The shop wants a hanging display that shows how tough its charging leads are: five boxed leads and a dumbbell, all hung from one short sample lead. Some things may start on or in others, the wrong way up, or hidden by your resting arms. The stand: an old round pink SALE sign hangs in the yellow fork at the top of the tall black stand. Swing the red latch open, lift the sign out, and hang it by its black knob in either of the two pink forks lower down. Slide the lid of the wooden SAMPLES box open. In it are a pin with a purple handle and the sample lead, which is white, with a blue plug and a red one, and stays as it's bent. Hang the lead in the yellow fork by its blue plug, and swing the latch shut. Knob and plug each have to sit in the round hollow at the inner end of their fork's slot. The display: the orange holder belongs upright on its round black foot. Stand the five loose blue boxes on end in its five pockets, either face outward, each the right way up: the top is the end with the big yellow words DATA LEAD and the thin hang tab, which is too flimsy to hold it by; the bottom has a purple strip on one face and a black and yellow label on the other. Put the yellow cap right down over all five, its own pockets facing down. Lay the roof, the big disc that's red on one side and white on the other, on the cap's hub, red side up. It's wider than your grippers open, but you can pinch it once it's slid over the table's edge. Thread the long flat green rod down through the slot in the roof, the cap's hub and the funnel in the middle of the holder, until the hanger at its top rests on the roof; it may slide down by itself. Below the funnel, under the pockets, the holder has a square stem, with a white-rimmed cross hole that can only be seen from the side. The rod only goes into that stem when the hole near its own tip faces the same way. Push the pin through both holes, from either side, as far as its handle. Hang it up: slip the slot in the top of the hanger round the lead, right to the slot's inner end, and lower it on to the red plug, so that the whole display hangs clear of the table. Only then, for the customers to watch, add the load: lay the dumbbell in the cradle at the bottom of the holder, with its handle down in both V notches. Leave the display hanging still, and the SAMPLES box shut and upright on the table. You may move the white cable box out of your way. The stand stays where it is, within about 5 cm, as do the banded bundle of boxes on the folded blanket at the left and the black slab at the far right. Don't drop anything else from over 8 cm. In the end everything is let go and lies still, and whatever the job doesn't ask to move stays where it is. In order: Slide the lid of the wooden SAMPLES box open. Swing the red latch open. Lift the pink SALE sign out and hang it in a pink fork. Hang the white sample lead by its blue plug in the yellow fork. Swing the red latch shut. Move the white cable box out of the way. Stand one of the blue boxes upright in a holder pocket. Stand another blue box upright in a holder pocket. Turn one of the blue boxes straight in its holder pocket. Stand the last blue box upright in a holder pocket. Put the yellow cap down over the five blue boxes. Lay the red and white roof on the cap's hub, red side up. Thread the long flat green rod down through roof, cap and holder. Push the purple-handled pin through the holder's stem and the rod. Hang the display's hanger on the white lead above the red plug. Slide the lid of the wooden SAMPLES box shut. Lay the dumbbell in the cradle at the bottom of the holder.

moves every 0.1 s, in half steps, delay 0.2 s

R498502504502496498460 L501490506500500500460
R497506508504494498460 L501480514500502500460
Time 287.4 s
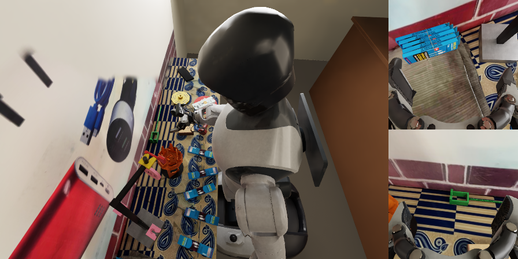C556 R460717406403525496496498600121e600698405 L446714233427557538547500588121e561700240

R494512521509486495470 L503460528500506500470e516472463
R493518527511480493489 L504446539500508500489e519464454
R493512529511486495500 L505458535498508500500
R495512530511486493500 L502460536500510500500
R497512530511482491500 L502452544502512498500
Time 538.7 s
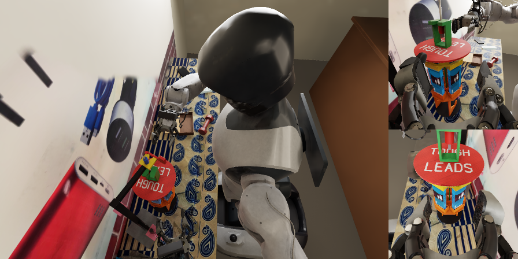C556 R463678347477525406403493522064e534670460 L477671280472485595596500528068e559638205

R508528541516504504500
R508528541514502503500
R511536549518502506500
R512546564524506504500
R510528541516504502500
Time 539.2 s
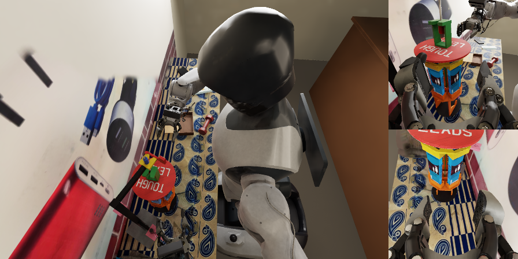C556 R464687359473539412404486523064e543662465 L477671280472485595596500528068e559638205

R508528539514502501500
R509536549518502504500
R510546563524504502500
R510530541514502499500
R506530539514502499500
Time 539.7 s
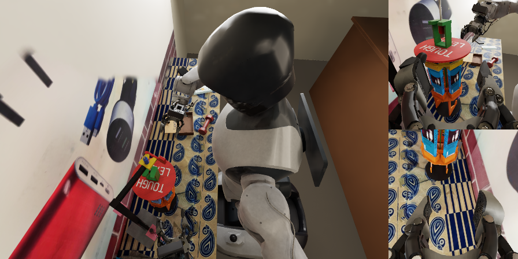C556 R466696372469552420405479524064e550654467 L477671280472485595596500528068e559638205

R505540551518502500500
R503546565522502498500
R502528542514502497500
R498528542514502497500
R497538552519500496500
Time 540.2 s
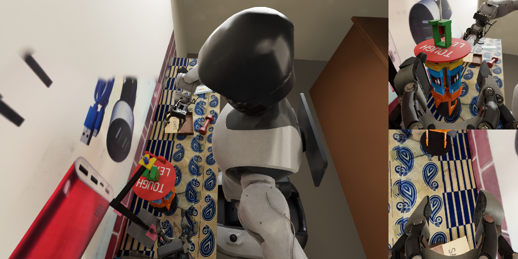C556 R467704383468562428405476522064e554649467 L477671280472485595596500528068e559638205

R496546564523500494500
R496528540513500495500
R492528537511500493500
R489538549517498492500
R484542559519498492500
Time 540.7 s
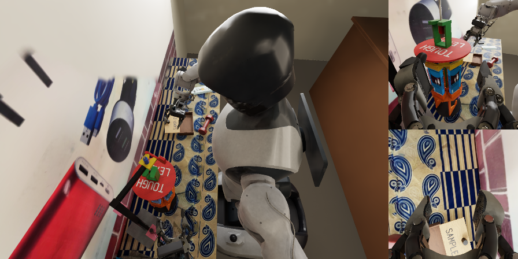C556 R466712394472573437404478518064e554649467 L477671280472485595596500528068e559638205

R488522535511498495500
R486522535511498495500
R483532547517494492500
R478540558519494490500
R481522532508498497500
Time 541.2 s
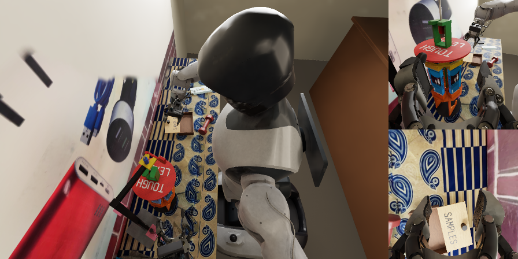C556 R464722407480583448402484511064e550653467 L477671280472485595596500528068e559638205

R483522532508498497500
R485534547515494491500
R479538566519494490500
R478522554517494494500e454450499
R477530570521494492500e444444494
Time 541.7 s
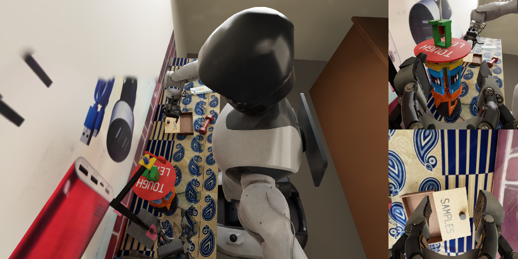C556 R462729415486588455401488507064e543653466 L477671280472485595596500528068e559638205

R474538580523492492500e437444490
R474538578525492492500e437452486
R481522552517496496500
R485516529511496495500
R491522529511496493500
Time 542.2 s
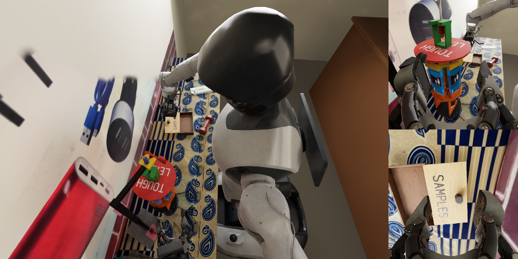C556 R457737429494594468400494501064e532644464 L477671280472485595596500528068e559638205

R491522527511496495500
R494518521508498497500
R496516518506498497500
R499514514506498497500e473480487
R499508508e475474487
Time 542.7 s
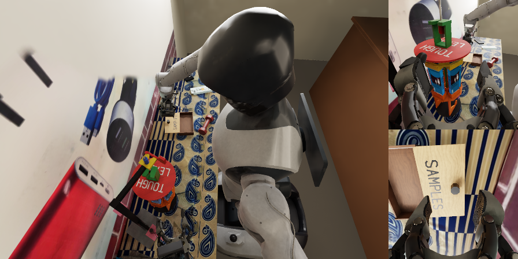C556 R455742435498597474400498498064e525642462 L477671280472485595596500528068e559638205

R497504510504498498500
R495506510504498498500
R495510512504498496500
R499510510e472480483
R499506506e479480486
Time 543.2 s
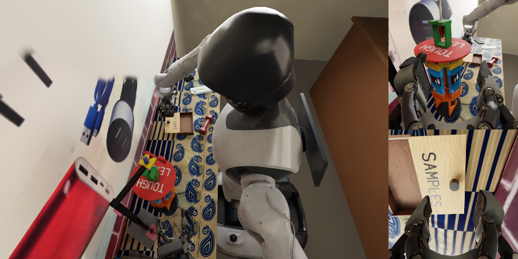C556 R455744437501597477400500497064e521639460 L477671280472485595596500528068e559638205

R499500506
hold
hold
hold
R500514496502498500472
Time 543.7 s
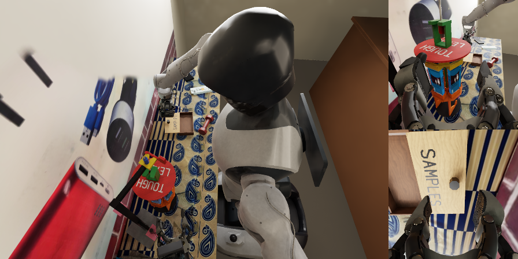C556 R455745438501597478400501497064e518637458 L477671280472485595596500528068e559638205

R499528492502498500472
R503544490500500498481
R503552492e466508478
R513540495e475500485
R524526502
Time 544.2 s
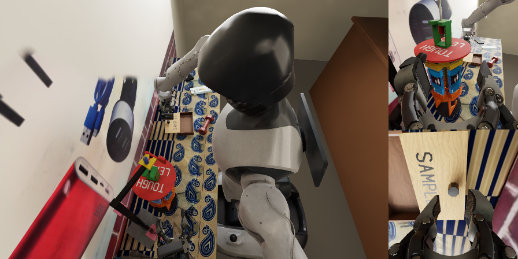C556 R454752436501597477400500497037e516638457 L477671280472485595596500528068e559638205

R538512500
R550504501
R564500502
R566500503e550484525
R566500501e550486523
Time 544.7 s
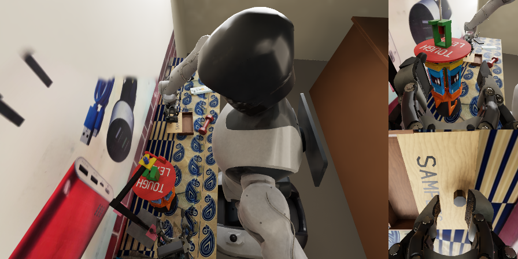C556 R464755437502598479400501496037e519638458 L477671280472485595596500528068e559638205

R566498501
R556498500
R546498499
R528498497
R516498498e508490501
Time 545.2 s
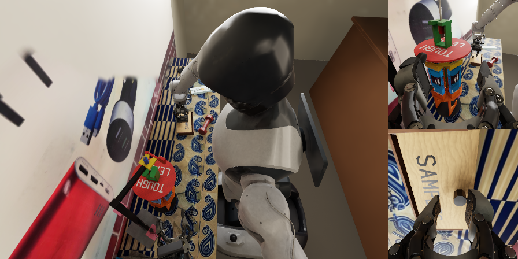C556 R478755438502598479400501496037e530636463 L477671280472485595596500528068e559638205

R498472498e504476498
R488446499
R478436496
R480438496
R490464497e503470494
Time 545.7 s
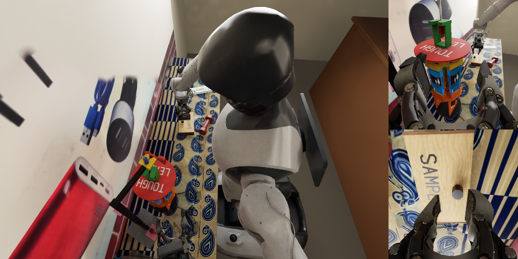C556 R478747438502598479400502496037e533633464 L477671280472485595596500528068e559638205

R494486497e493476493
hold
hold
hold
hold
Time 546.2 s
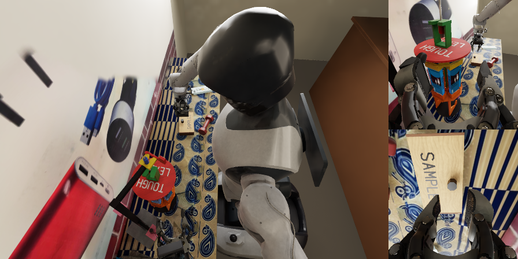C556 R477743438502598479400501497037e534629463 L477671280472485595596500528068e559638205

hold
hold
hold
R510502499502502498515
R518504500502506496515
R543508496505514490511e497474492
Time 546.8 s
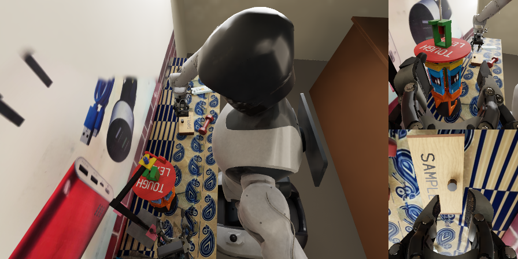C556 R477743437502598479400501497041e534628463 L477671280472485595596500528068e559638205

R561510496507520487500e497466490
R576510500512520483500
R575510498510522483500
R561508496508518485500
R561508498507518487500e491476489
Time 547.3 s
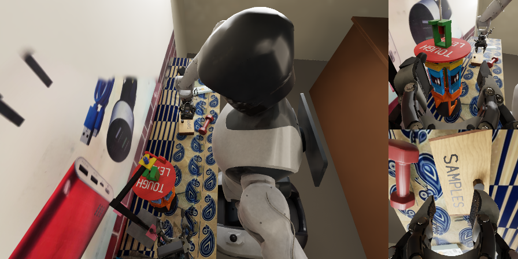C556 R492746436510598484402512515052e535623462 L477671280472485595596500528068e559638205

R562508498509518487500e489476489
R562508500510516485500
R534504497505508490500
R526504499503508494500
R528504499503510494500
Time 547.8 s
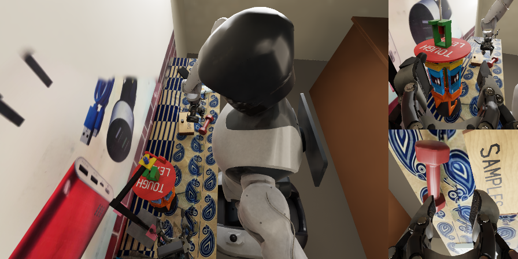C556 R505747436518598488407521530052e534619460 L477671280472485595596500528068e559638205

R532504499503508492500
R524502498505506494500
R520502500502506496500
R518502498502504496500
R516504500502504496500
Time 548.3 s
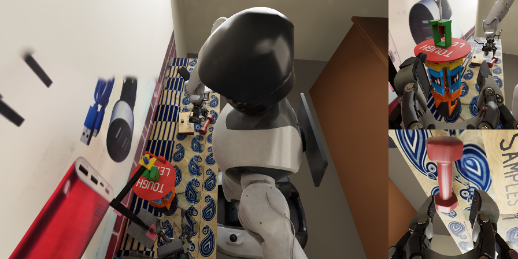C556 R511748435522597489410525537052e534619460 L477671280472485595596500528068e559638205

R516502500502504496500
R516502500502506496500
R512502499
R504502500
hold
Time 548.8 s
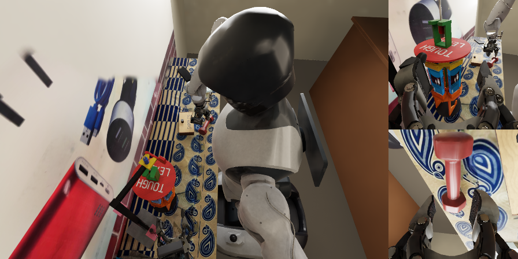C556 R514749435524597490413526541052e534619460 L477671280472485595596500528068e559638205

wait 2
R502506500
R502510500
R504524496
R505534494
R507524495
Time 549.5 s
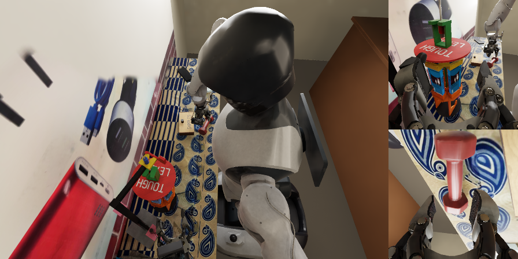C556 R515751435524597490412526541052e533620460 L477671280472485595596500528068e559638205

R504522496
R502524498
R504524496
R504518496
R502516496
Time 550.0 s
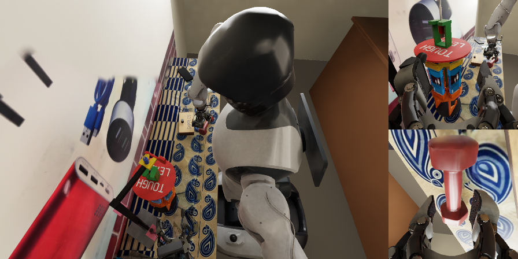C556 R516757434524596490413526541052e533626462 L477671280472485595596500528068e559638205

R502514498
R504514498
R502512498
R500510498e490506499
R500508500e490504497
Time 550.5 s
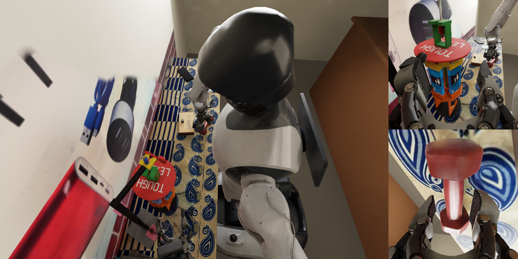C556 R517760434524596490413526541052e532629463 L477671280472485595596500528068e559638205

R500504502
hold
hold
hold
hold
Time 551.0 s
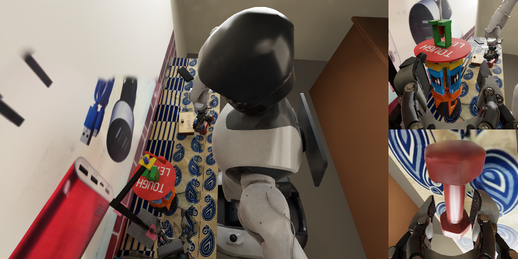C556 R517761434524596490413526541052e531630463 L477671280472485595596500528068e559638205

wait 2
R500500500500500500460
R500500500500500500460
R500500500500500500460
R500500500500500498476
R500500500500500498476
R500500500500500500476
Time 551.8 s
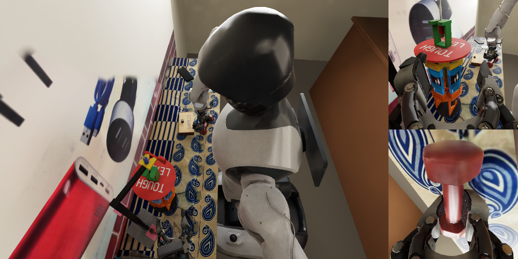C556 R517761434525596490413527541026e531630463 L477671280472485595596500528068e559638205

R500494500
R500490500
R502476496
R503464492498500500490
R504456478492506497490
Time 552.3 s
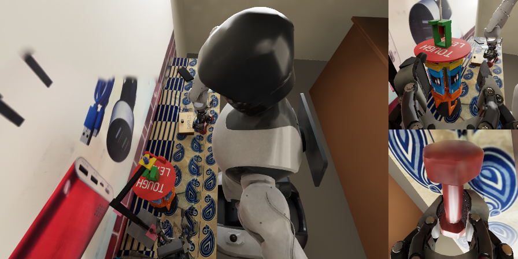C556 R517759434524597490413526541026e531628462 L477671280472485595596500528068e559638205

R504454464488510495490
R494464445484516494490
R483472434483520492490
R483482446484514494490
R477488447486514495490
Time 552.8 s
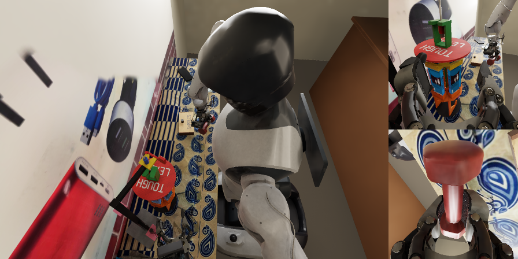C556 R516750424527594477420535548026e532623461 L477671280472485595596500528068e559638205

R468490442485518492490e471512493
R461488434483518492490e465512490
R464492438485518490490
R466494434485518490490
R466496434485516490490
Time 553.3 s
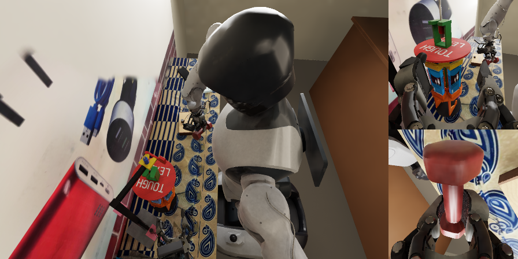C556 R508747409528588461430546555026e527626460 L477671280472485595596500528068e559638205

R464496434485518492490
R464496434483518492490
R468496436483518492490
R466496436485518492490
R462496434483520490490
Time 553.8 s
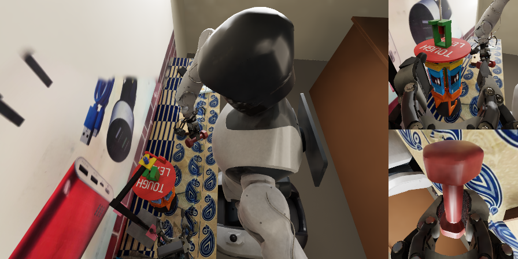C556 R499747394526579445444559559026e518631457 L477671280472485595596500528068e559638205

R464496440485518492490
R464496440485518492490e479532492
R462496436485520492490e481534492
R462494438485520492490
R464494440485518492490
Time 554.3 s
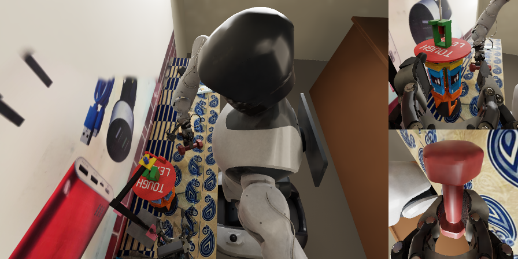C556 R490746379520570431460570559026e511637453 L477671280472485595596500528068e559638205

R462492436483520490490
R464492438485518492490
R466492436485518492490
R464490434483520490490e485538486
R468490440485518490490e489536489
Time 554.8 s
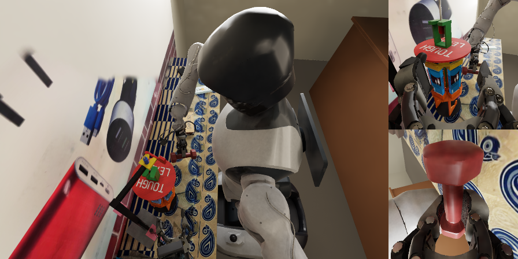C556 R481745364511560420476579556026e505644450 L477671280472485595596500528068e559638205

R466492440483520492490
R462494434481522492490
R469494445482518494490
R469494445481520494490
R462492440475526491490
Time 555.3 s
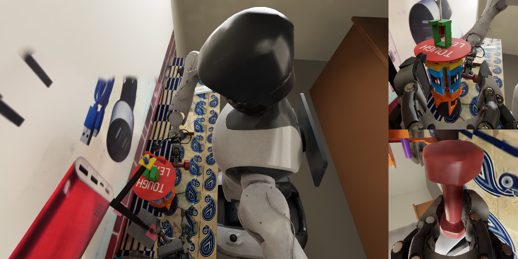C556 R472745350500548412492587548026e502653446 L477671280472485595596500528068e559638205

R466490440475526491490e499554486
R473492447477522494490e503552488
R480492456482516496490
R484494460488512497490
R493492471494504499490
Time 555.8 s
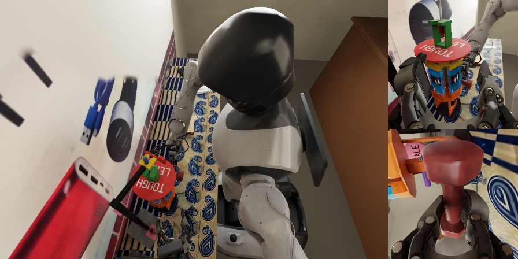C556 R464745338483533407506594533026e501662442 L477671280472485595596500528068e559638205

R495492473
R492494475
R493492473
R496492483
R495492485
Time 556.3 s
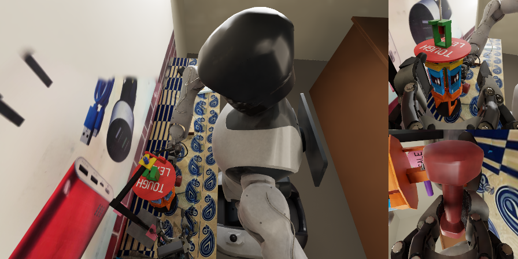C556 R463745333482532407507595531026e499665438 L477671280472485595596500528068e559638205

R494492483
R494492479
R494492481e500510496
R495492485e502510498
R495490487
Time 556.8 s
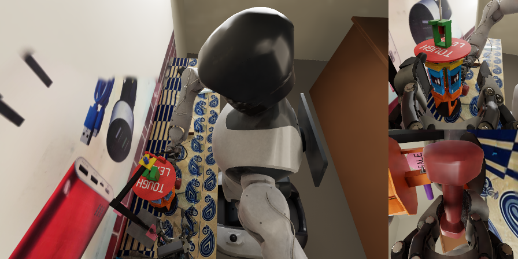C556 R462746330482532407507595531026e498667437 L477671280472485595596500528068e559638205

R495492493
R496490496
R496490496
R496490496
R496490496
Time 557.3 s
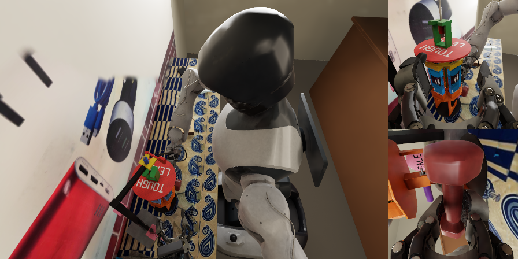C556 R462746329482532407507595531026e498668436 L477671280472485595596500528068e559638205

R496490496
R496490496
R498492496
R498494498
R500496498
R500496498
R500496498
R500496498
R500496498
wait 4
R498500496
R497502492
R495504485
R494506483
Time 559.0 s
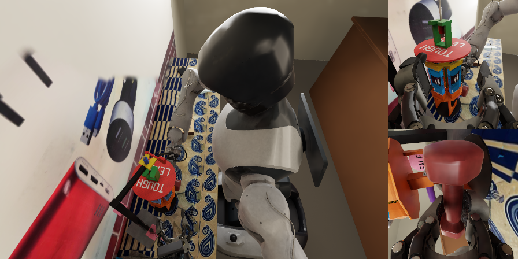C556 R462744327482531407506595530026e498668435 L477671280472485595596500528068e559638205

R496508481
R496508481
R496508481
R494508481
R494508481
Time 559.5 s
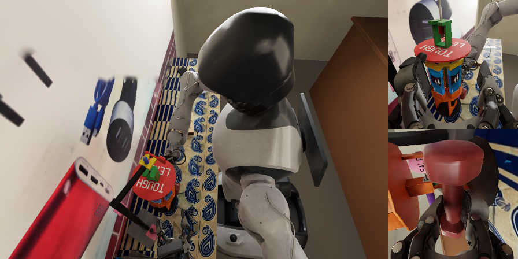C556 R460745323482530406506595530026e496669432 L477671280472485595596500528068e559638205

R496508481
R496506483
R496506483
R496506483
R498506484e501514490
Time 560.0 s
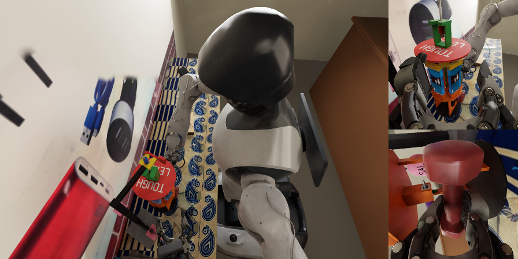C556 R459746319482530406506595530026e495671429 L477671280472485595596500528068e559638205

R498506484e503516492
R497506486
R497508486
R499510486
R499512488
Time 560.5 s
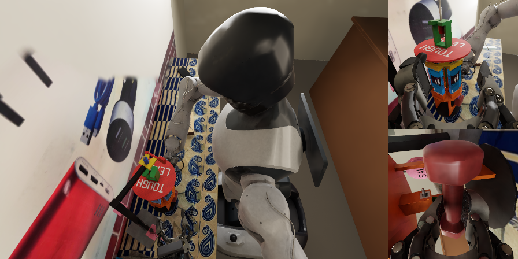C556 R458747315482530407506595530026e494673426 L477671280472485595596500528068e559638205

R499512492
R499512494
R499512492
R501512494
R501512494
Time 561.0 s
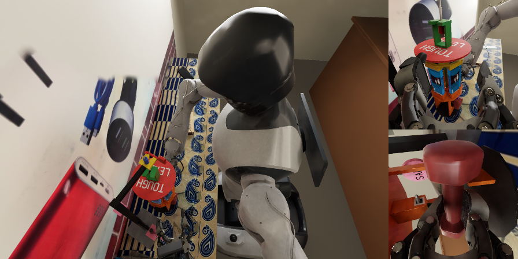C556 R458749312482531407506595530026e494675424 L477671280472485595596500528068e559638205

R500510498
R500508498
R500508500
R500508500
R500504500
